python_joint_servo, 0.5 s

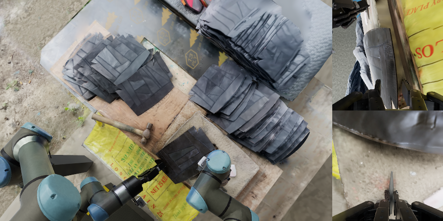R joints 89 -80 125 -126 -110 99, 407 -348 53, -16 -33 -93, 98 -16 -11, 7. L joints -5 -46 135 -216 -26 -133, 331 -97 57, 87 -34 -35, -28 26 -93, 38. Camera 377 -98 1136, 16 10 -98, 55 -84 0
right.servo_j([1.559, -1.392, 2.183, -2.205, -1.917, 1.735])
right.gripper.move(0.007)
left.servo_j([-0.094, -0.796, 2.356, -3.765, -0.450, -2.316])
left.gripper.move(0.038)

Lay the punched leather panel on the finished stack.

right.servo_j([1.559, -1.388, 2.187, -2.215, -1.917, 1.734])
right.gripper.move(0.026)
left.servo_j([-0.087, -0.791, 2.348, -3.768, -0.454, -2.302])
left.gripper.move(0.000)
